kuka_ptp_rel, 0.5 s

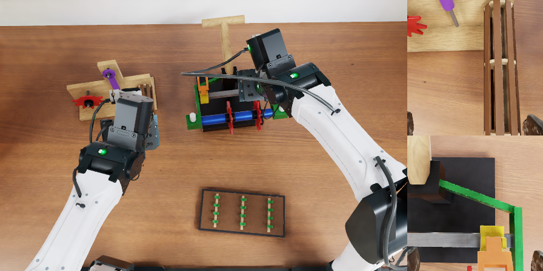R joints 24 106 93 -45 9 15, 439 -76 184, 54 7 -84, 12 -99 -1, 70. L joints -15 72 56 -37 -21 -15, 332 217 181, 63 19 -76, 14 -98 -12, 69. Camera 25 41 881, 37 2 -93, 0 -100 -2

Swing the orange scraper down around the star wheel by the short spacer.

R: PTP_REL {A1 0.36, A2 -0.76, A3 -4.40, A4 3.60, A5 0.20, A6 0.32}
R: GRIP(70.0)
L: GRIP(69.0)
